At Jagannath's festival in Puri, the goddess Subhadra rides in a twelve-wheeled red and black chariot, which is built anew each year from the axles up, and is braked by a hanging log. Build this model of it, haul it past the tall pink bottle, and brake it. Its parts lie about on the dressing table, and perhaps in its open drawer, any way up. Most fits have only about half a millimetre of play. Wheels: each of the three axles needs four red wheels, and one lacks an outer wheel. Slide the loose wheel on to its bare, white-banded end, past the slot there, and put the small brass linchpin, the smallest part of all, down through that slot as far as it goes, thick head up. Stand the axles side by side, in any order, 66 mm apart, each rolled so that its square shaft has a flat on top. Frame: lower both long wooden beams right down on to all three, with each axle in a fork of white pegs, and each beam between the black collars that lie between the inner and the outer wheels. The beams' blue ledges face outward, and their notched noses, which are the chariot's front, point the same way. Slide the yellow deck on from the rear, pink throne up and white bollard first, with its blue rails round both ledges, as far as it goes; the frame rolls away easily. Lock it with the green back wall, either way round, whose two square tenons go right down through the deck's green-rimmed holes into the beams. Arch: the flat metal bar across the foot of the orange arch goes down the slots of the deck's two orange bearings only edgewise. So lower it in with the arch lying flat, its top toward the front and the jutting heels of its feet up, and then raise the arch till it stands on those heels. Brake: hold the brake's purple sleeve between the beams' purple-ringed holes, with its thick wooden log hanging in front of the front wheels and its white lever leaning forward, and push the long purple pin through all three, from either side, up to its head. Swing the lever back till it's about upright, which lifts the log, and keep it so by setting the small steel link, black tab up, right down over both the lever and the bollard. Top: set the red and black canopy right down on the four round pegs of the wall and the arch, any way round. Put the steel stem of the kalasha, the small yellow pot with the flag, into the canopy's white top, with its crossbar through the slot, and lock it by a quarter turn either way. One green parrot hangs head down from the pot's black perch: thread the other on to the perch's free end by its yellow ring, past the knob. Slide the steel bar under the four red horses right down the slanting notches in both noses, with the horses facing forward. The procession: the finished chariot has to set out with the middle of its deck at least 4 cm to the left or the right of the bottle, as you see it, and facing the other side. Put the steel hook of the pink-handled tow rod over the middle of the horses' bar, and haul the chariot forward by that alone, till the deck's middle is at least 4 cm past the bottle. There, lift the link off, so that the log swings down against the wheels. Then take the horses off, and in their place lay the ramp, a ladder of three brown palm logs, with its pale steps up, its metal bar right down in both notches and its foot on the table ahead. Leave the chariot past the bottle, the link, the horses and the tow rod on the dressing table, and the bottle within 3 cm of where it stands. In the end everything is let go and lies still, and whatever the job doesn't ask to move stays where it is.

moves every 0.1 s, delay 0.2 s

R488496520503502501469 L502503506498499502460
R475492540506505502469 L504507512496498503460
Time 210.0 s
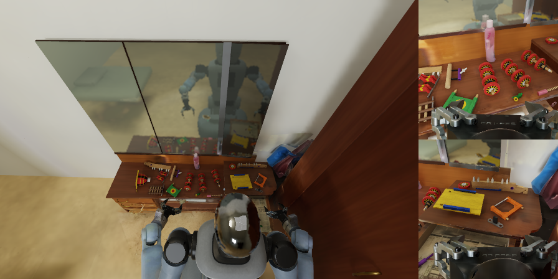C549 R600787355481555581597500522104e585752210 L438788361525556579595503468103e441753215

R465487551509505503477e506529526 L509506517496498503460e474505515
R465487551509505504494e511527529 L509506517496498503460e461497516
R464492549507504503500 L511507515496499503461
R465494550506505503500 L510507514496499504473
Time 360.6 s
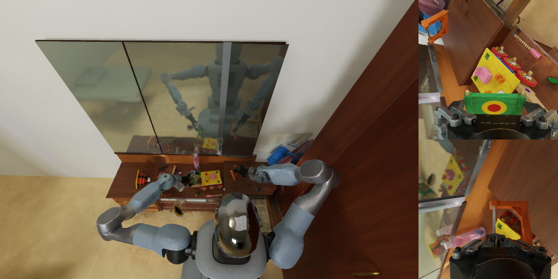C549 R540775415450569552536571440004e612650335 L475791405562566543458573446099e379714302

L536486508485487487490
L536487510484487487490
L534491510483488488490
L532496514481489489490e518525525
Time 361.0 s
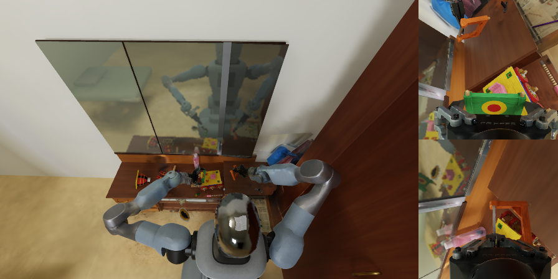C549 R540775415450569552536571440004e612650335 L489785407566563541486564425099e383720309

L530500516480491489490e522528527
L528506519478493490490
L525513520477495491490
L520511520481497493490
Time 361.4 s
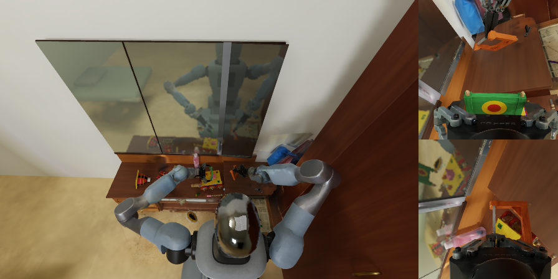C549 R540775415450569552536571440004e612650335 L503784412572562533507541409099e390728320

L513511518485498495490
L509509515488498496490
L509509512489498497490
L507515509491498498490
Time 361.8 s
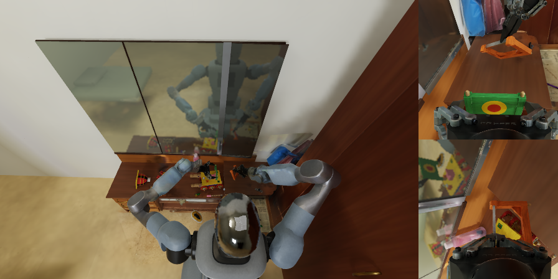C549 R540775415450569552536571440004e612650335 L512787418577560519512515402099e400734331

L507521508492498498490
L504520504494499498490e513513505
L502515502496500499490e509511502
L500507502
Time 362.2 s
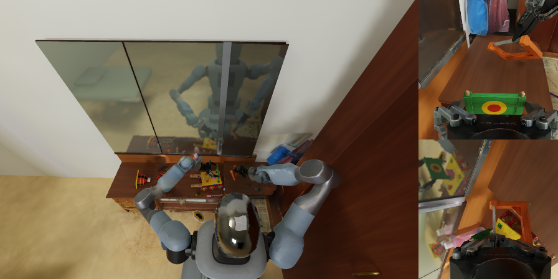C549 R540775415450569552536571440004e612650335 L515792421580559514515503401099e405737336

L499503501
L499502500
L499502500
L499502500
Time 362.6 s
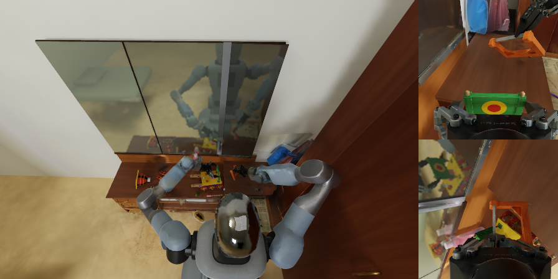C549 R540775415450569552536571440004e612650335 L516794421580559512515500401099e408740337

L499503500
L500502500
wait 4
L500502500
L501504500
L501506500
L500506500
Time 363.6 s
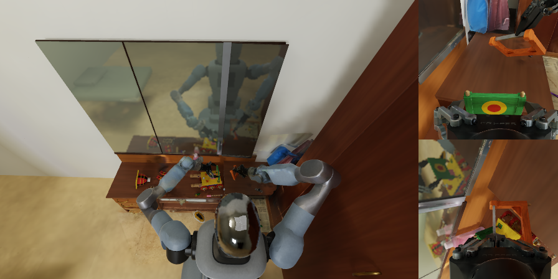C549 R540775415450569552536571440004e612650335 L515795422580559512515500401099e408740337

L499507500
L500507500
L500507499
L500507500
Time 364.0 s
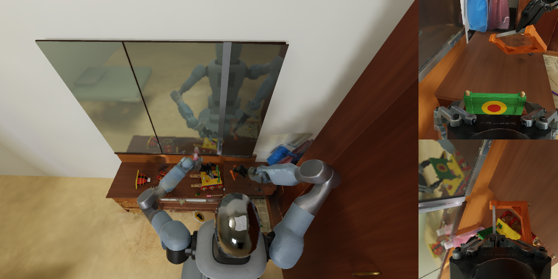C549 R540775415450569552536571440004e612650335 L516797422580559512515500401099e408741337

L500507500
L500507500
L500508500
L500508500
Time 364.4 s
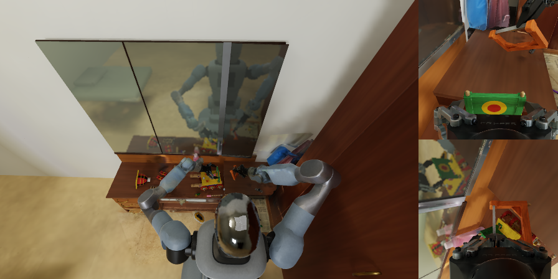C549 R540775415450569552536571440004e612650335 L516799421580559512515500401099e409741337

L500508500
L499509500
L498509499
L496508499
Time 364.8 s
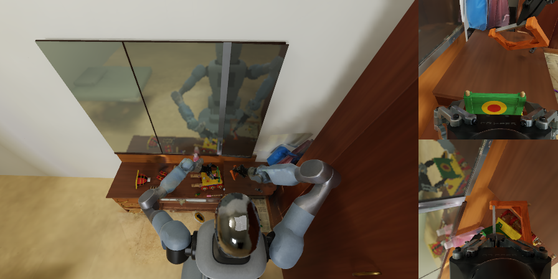C549 R540775415450569552536571440004e612650335 L516800422581558512514501401099e409742337

L497504500
L498503500
L498503500
L498503500
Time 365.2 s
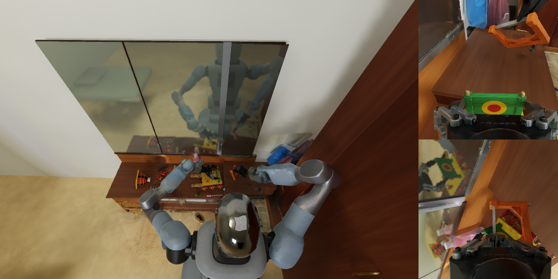C549 R540775415450569552536571440004e612650335 L516802421580558512514501401099e410743337

L498503500
L498502500
L498502500
L499502500
L499502500
L499501500
L499500499
L499500499500499501514
L500500500500500501505
L501500499
L502498500
L503496500
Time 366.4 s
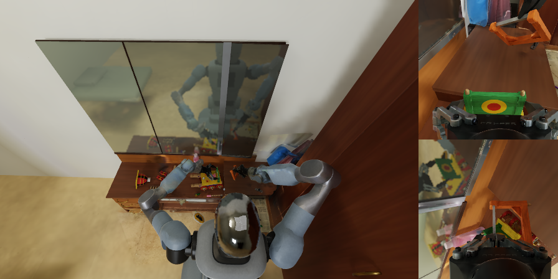C549 R540775415450569552536571440004e612650335 L515803421579560512515500401102e409742336

L502496500
L502497500
L500498499501503499500
L499499498500506499500
L495501501500507500500
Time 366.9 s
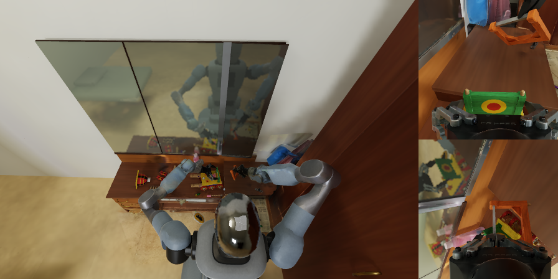C549 R540775415450569552536571440004e612650335 L516803421580559511514500401103e410742337

L494502502500508501500
L491502505500507501500
L490502509500505501500
R481488500501501511496 L480495508500501501500
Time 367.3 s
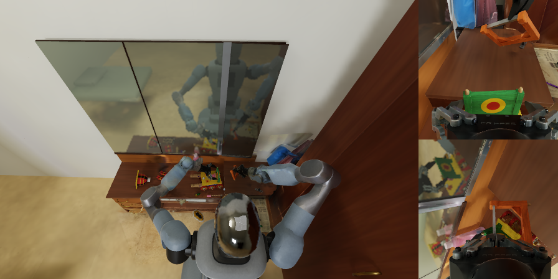C549 R540775415450569552536571440004e612651335 L515802420581558502502501400103e412741340

R462475501502502522496 L472486505500498501500
R453474499501502526496 L467481498508500502460
R453477499501502525496 L470479493515505503460
R453488498501502525496 L475482487519509503460
